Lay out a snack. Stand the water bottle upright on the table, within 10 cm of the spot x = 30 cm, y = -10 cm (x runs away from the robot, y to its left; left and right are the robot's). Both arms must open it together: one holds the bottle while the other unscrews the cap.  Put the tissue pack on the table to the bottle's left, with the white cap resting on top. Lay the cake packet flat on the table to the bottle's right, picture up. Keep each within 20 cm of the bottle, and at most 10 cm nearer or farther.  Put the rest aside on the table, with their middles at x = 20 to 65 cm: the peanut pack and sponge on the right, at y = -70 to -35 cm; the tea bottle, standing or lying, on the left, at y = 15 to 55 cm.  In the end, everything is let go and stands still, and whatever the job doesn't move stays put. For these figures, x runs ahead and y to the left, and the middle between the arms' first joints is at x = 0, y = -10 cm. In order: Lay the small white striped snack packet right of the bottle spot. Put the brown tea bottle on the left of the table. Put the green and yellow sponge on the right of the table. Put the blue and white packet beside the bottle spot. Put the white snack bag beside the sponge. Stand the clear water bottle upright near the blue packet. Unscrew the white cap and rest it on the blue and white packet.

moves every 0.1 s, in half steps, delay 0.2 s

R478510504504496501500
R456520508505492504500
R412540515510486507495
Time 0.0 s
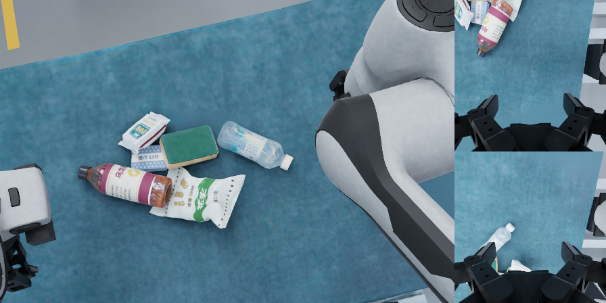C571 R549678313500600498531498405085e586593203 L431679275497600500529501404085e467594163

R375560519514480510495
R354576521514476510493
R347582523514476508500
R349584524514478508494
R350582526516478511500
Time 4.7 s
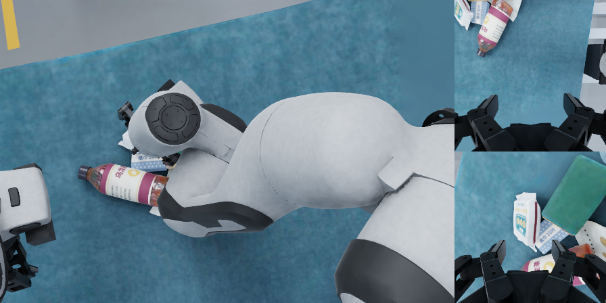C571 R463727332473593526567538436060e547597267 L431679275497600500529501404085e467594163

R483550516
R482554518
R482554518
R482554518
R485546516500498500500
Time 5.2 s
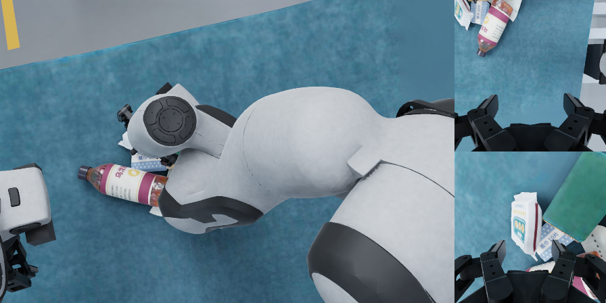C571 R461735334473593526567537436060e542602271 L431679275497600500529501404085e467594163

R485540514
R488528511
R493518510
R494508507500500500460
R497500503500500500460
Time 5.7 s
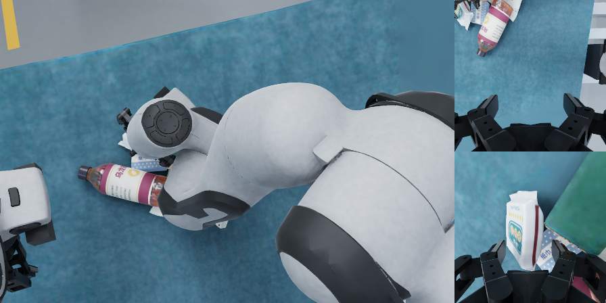C571 R459742336473593526568537437060e537606274 L431679275497600500529501404085e467594163

R497496503500500500460
R499496502500500500460
R502498499500500500461
R506502495498500499469
R506502495498500499470
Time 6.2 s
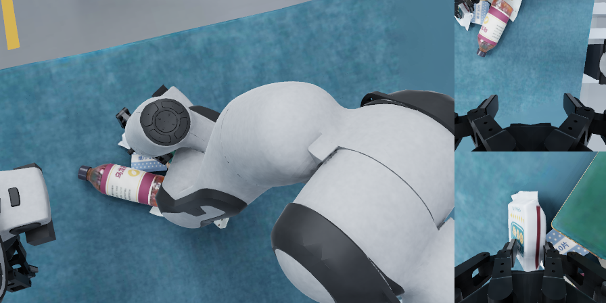C571 R458742337472592526568538437030e537607275 L431679275497600500529501404085e467594163

R506502495498500499470
R506484493495498494470
R506466493494494492490
R508428494488490484490
R512394495486484477490
R518366497482482476472 L509516517500508500500
R523354494482478476472 L521532535500514500500
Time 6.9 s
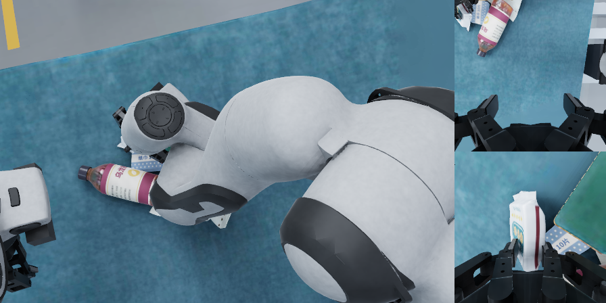C571 R457738337476595522571532437028e541605275 L431679275497600500529501404085e467593164

R551374484480472482472 L541562566498528499500
R576398475481468488490 L560592591497538497500
R619434467479462500490 L572612609495546496500
R652462460477456508490 L578624617493548494500
R681480454477452514490 L576624623493550494500
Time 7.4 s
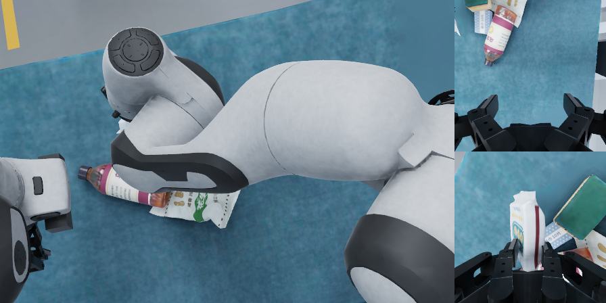C571 R462717338481598510581521446028e552597269 L437686286496600503514504401085e463590173

R693486447479450515490 L575620627493550494500
R693484441482450518490 L568616623493546494500
R686482437483450522490 L563616617493542494500
R674482429486450527490 L548612592493532494500
R664484426488450532490 L534610569495524496500
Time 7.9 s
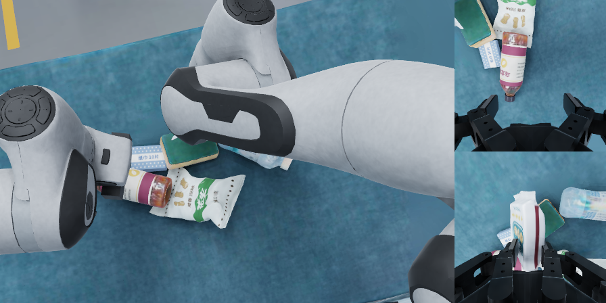C571 R494716336471595490591524466028e563591260 L450707306498600503485502401085e458586200

R651488416494450542490 L519596541497514497500
R640492408498452549490 L510582524497508497500
R625498396505452560490 L504560514498506499500
R613500388508454569490 L501540511
R603504380512456577490 L502524509
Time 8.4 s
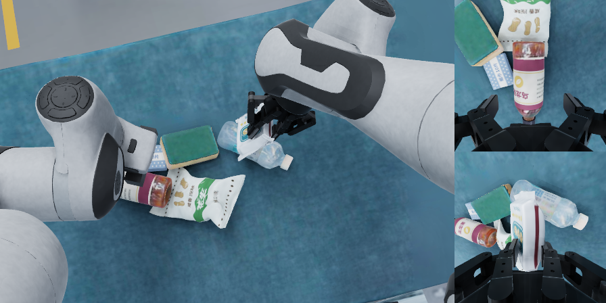C571 R524717327456586474590543490027e570588253 L454723313500600501476501403085e456589219

R595504378515458582490 L500514508
R578508388518464579490 L500508506
R563516402517468576490 L500506506
R533530424513476560490 L501508504
R513542443510480549490 L499508504
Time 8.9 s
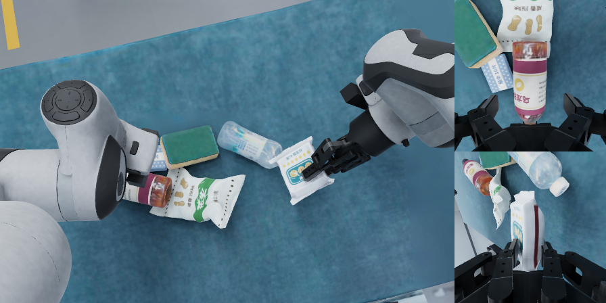C571 R546721308432564464564576514027e577588255 L454725313500600501476501403085e455590222

R491554462507486533490 L499508504
R477558472503490524490 L499508504
R470560487503494518490 L499508504
R469566499507498512490 L499508504
R467560505507498511490 L499508504
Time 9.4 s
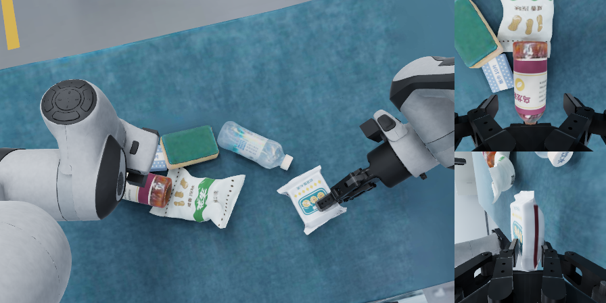C571 R549732299425552460549585519027e582593268 L454725314500600501476501403085e455590222

R465554504505498510490 L501508502
R469536505505500510490 L501506502
R471524508505500510490
R474510509507502511490
R476500510508502509490
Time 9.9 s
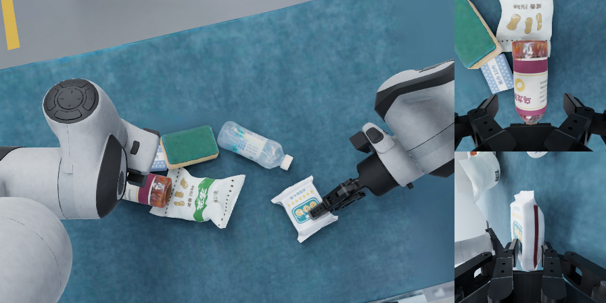C571 R547743298425552458548585519027e583598278 L454726314500600500475500403085e455590223

R479494508508502509490
R479492508508502509490
R479490508508500509490
R479490508508500509490
R479490508508502509490
R477492506508502509490
R477492506506502508490
R478492504506500508490
R478492504506500508490
R478492504506500508490
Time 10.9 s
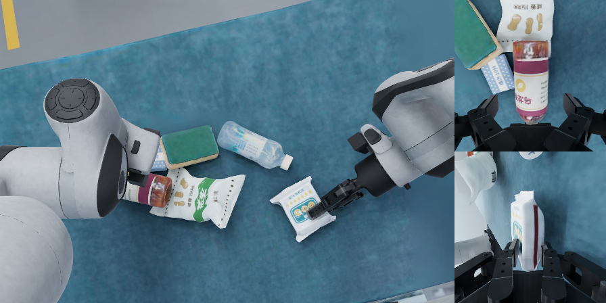C571 R547744298425551459548586520027e584600280 L454726314500600501474500403085e455590223

R480492504506500508490
R480492504506502508490
R482492505506502508490
R484492504506502508490
R486492504505502506490
R487492502505502506490
R487492502505502506490
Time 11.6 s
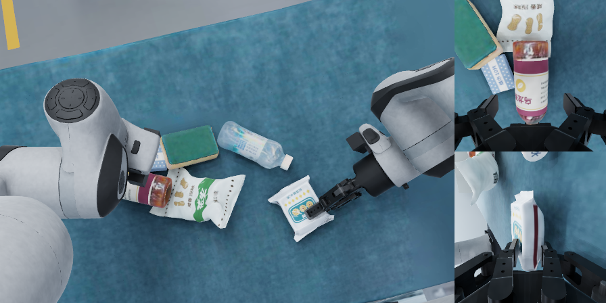C571 R546744298424551459547586521027e584600280 L454726314500600501474500403085e455590223

R487492502505502506490
R487492502505502506490
R487492502505502506490
R489494501505502506490
R492494498
R497494497
R499496496
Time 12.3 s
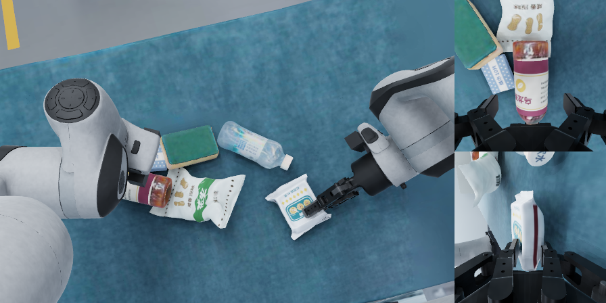C571 R544743299423551460545586522027e583600280 L454726314500600501474500403085e455590223

R500496494
R500496494
R500496494499500502519 L500508500
R500496494499500502519 L499518502
R500494494499500502519 L499538504
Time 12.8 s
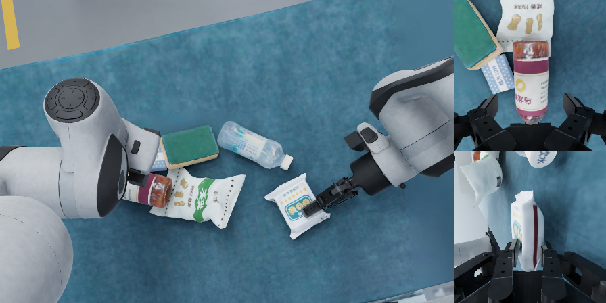C571 R544743299423550461545586522026e583600280 L454726314500600501474500403085e455590224

R502494494499500502512 L501558504
R514492502 L501574502
R527490508 L501582502
R552482522 L502582501
R576476533 L501580502
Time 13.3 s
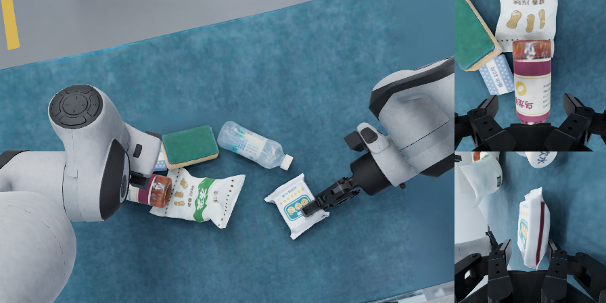C571 R544743300423550461545586522045e584599280 L454733315500600501474501403085e455592228

R580444534 L501570502
R572414530 L501562504
R554388522494502500500 L501548504
R537368515493502496500 L501536504
R501382517490516484500 L500524506498498499460
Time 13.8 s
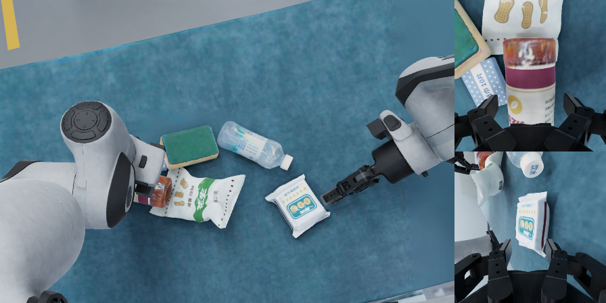C571 R555737306422550462544587523045e586598276 L455744314500600501474501403085e454596236

R471402519487530475500 L500514506498498499460
R434434520482546463508 L500510508500500500460
R402460519478558456508 L499508510500500500460
R386482518478566449511 L500508506498500499460
R383488515476568447500 L500510506498500499460
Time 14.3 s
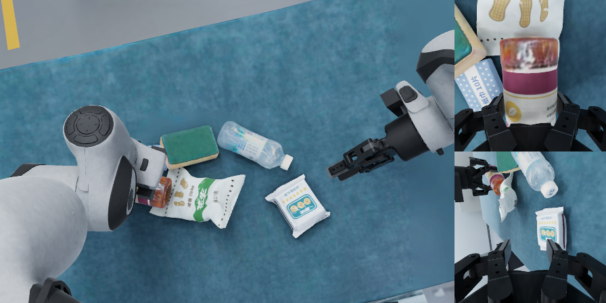C571 R550722315422557474558581507054e581590261 L455746314500600501474501403062e454597238

R387490516478570448508 L500510506498500499460
R394488520478572448500 L500508506498498499460
R399488524479574450507 L500490506
R400488528479576450500 L500470506
R399488530479576450509 L498432508
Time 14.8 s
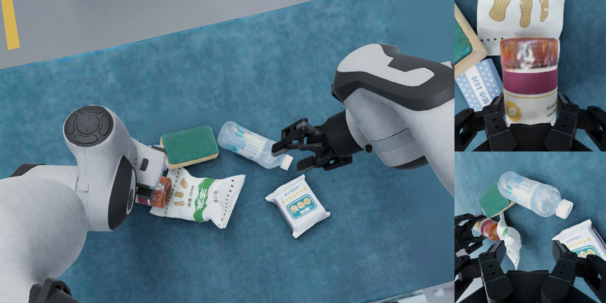C571 R527722321438578494575557468063e570587246 L455746314500600501474501403061e454597237

R397490536479576452505 L494396507
R393490545479576452508 L469382512
R402494548482570457500 L448384514
R412500549484562464500e482510568 L453414509
R411504546485560466505e485514583 L417446513
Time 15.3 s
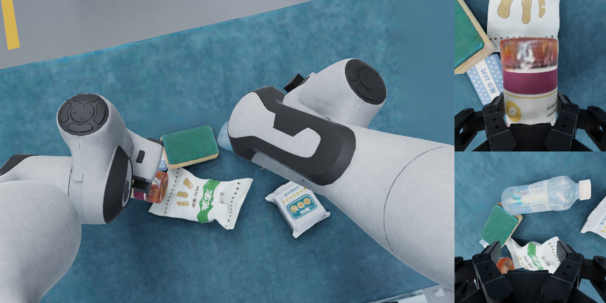C571 R510720324463593504569530434076e565587243 L452735315499600500475500403061e454594232

R420506545488554471505 L437472508
R415506546486556471500e489520599 L407486516
R425508540489548474500 L433490515
R420514539485552473500 L405494526
R419520540483554468500 L381498533
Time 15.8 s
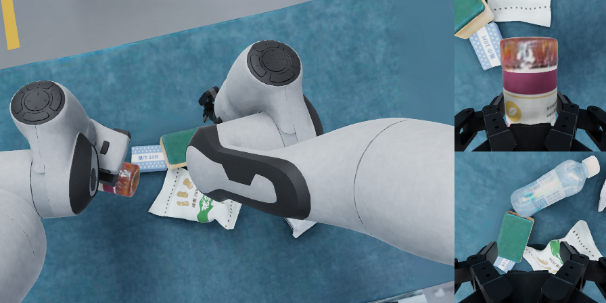C571 R497719330483598507551515415081e562589252 L437729316498600501475501403061e451592228

R433538536483546472500 L356504540
R450558535487536480500 L341510544
R477570529491524487500 L360524542
R497576524493514489500 L390538538497502495490
R507560519497510491500 L438556534497502495490
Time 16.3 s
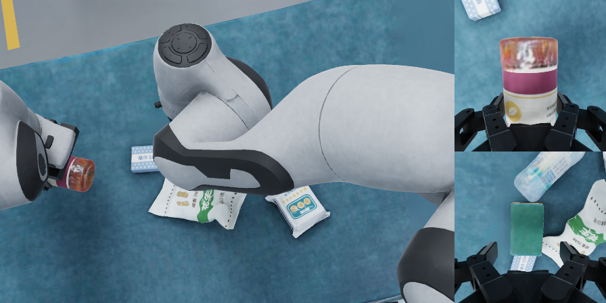C571 R484725333496600502531503405081e559594267 L412731319497600501476500403061e445595233

R505542518500506494500 L474568530500504494490
R501522517502504494500 L496566528502502494490
R499508516503504497500 L502560528502502494490
R501502517505504497500 L501542525
R504502516505504497500 L498526527
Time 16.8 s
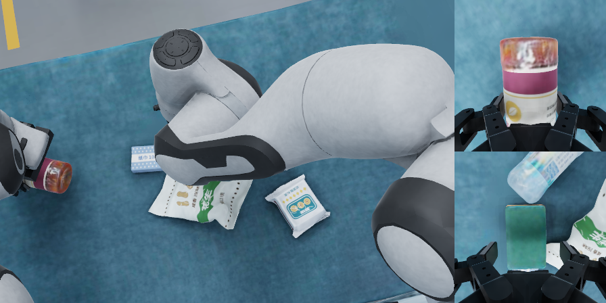C571 R485733333499600498529498404081e557598275 L404743320498600499475498403061e439601241

R506502514506504495500 L498508527506502495490
R506502514506504495500 L499498525506500495490
R506502514505504497500 L500500521
R506502514503504497500 L500500521
R506502514503504497500 L500500521
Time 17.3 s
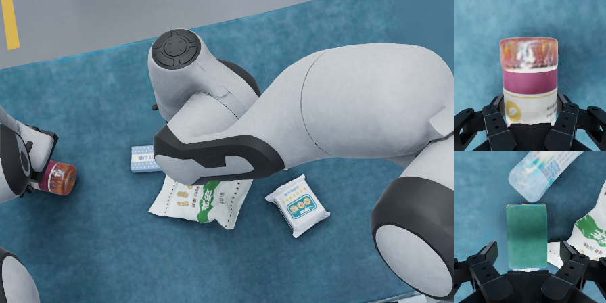C571 R484733334499600498529499404081e556598275 L404746320498600499475498403061e438603244

R506502514503504497500 L500500521
R506502514503504497500 L500500521
R506502514503504497500 L500500521
R506502514503504497500 L499500516
R505502512 L498500512
R502502507 L496500505
hold
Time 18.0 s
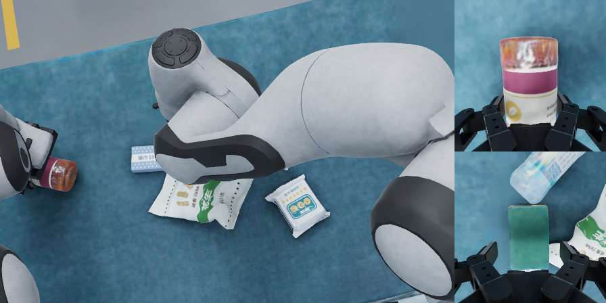C571 R485732335499600499527500404081e556599275 L405746323500600500475500403061e438604245

hold
hold
hold
hold
hold
